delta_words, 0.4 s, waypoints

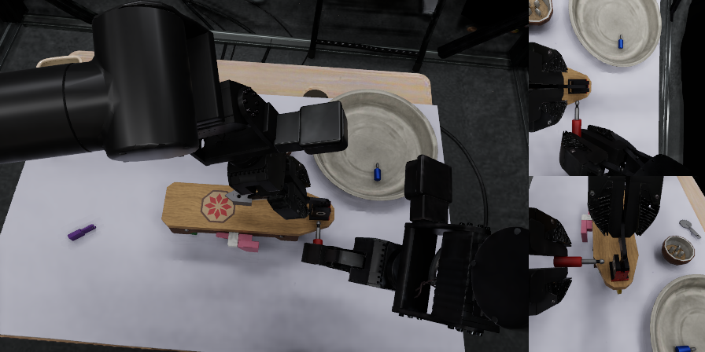R 82 621 149, -46 84 29, 86 50 -8, 14. L 54 591 230, 46 89 -3, -7 1 -100, 5. Camera 759, 0 91 41, 100 0 0

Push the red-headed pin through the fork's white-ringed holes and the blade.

R right 1 down 5 away 5 tipaway 0 close 14 L right 0 tipaway 0 close 5
